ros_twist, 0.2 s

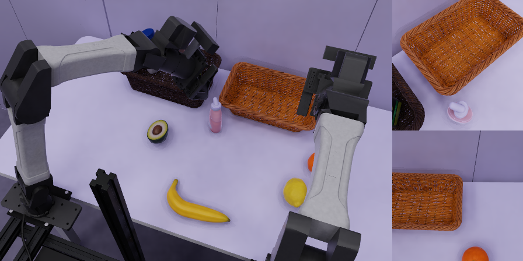R 341 -297 287, 76 2 -65, 3 -100 0, 74. L 392 22 192, 53 -47 -71, -66 -75 1, 61. Camera -271 -223 982, 55 21 -81, 35 -94 -1

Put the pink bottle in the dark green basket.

right_twist: {linear: {x: 0.000, y: 0.000, z: 0.000}, angular: {x: 0.00, y: 0.00, z: 0.00}}
right_gripper: {position: 0.074}
left_twist: {linear: {x: -0.066, y: -0.070, z: -0.073}, angular: {x: 0.05, y: 0.06, z: 0.14}}
left_gripper: {position: 0.057}
